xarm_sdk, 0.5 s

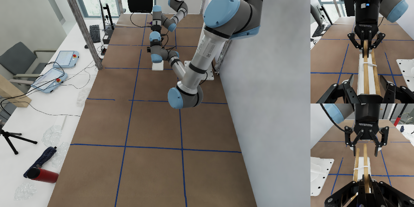R 412 -50 213, 0 58 -81, 100 -1 0, 16. L 411 35 220, -1 -57 -82, -100 1 0, 83. Camera 361 1117 1010, 4 -57 -82, -100 -4 -2
right.set_servo_cartesian([412.0, -50.3, 212.7, -179.7, -35.5, 89.5])
right.set_gripper_position(156)
left.set_servo_cartesian([410.6, 34.9, 219.6, 179.8, -35.1, -90.7])
left.set_gripper_position(804)

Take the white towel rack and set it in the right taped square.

right.set_servo_cartesian([412.7, -136.9, 208.1, -179.1, -35.7, 89.0])
right.set_gripper_position(0)
left.set_servo_cartesian([412.5, 106.6, 320.8, 179.8, -35.0, -90.6])
left.set_gripper_position(850)
